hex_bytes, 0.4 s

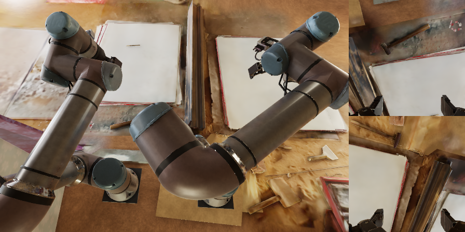R 354 581 553, -8 93 35, -98 -1 -19, 87. L -283 590 602, 9 91 41, -98 0 21, 87. Camera 1082, 0 85 52, 100 0 0

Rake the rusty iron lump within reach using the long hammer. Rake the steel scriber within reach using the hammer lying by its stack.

ACB3F2AB25C68244E90088BA87BC429B887CAC9018
